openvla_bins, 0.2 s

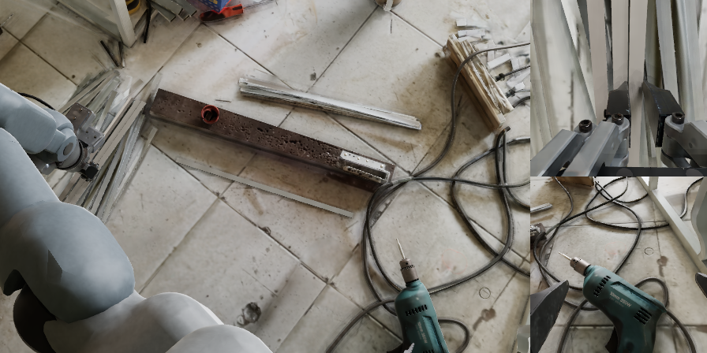R 305 327 1167, 46 -51 72, 81 57 -12, 101. L -384 -2 1447, 0 24 97, 86 50 -12, 13. Camera 1441, 0 -24 -97

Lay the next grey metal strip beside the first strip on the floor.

128 128 128 128 128 128 255 128 128 128 128 127 128 9
